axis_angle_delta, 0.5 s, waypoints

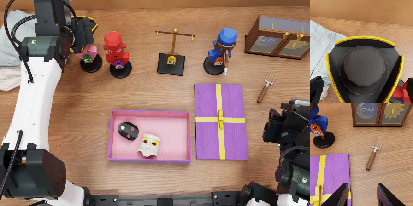R 236 -316 203, 81 -14 -57, -17 -99 -1, 29. L 485 260 262, 71 7 -70, 11 -99 1, 85. Camera 34 33 899, 33 -1 -94, -2 -100 0

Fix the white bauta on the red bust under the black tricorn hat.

right position: 0.0 0.0 0.0; rotation: -0.03 -0.28 0.96 0.1; gripper: 3.0
left position: 2.8 0.3 -2.8; rotation: -0.35 0.58 -0.74 1.4; gripper: 8.5
